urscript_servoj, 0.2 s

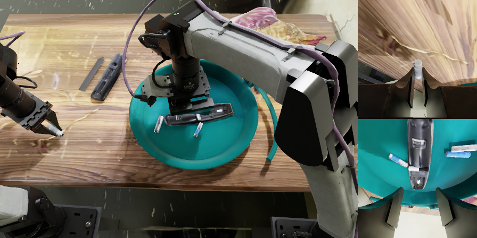R joints 46 132 118 -79 0 -59, 308 -31 83, -5 -4 -100, 97 25 -6, 65. L joints 20 94 54 -52 0 -41, 227 366 44, -2 0 -100, 87 -49 -1, 14. Camera 7 -1 599, 43 5 -90, 5 -100 -2
servoj([0.8096, 2.3058, 2.0586, -1.3872, -0.0086, -1.0211]) # right
rq_move(65) # right
servoj([0.3469, 1.6327, 0.9478, -0.9056, 0.0007, -0.7151]) # left
rq_move(215) # left

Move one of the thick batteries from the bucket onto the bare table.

servoj([0.8178, 2.3134, 2.0362, -1.3502, -0.0261, -1.0282]) # right
servoj([0.3635, 1.6513, 0.9626, -0.8836, 0.0041, -0.6863]) # left
rq_move(255) # left
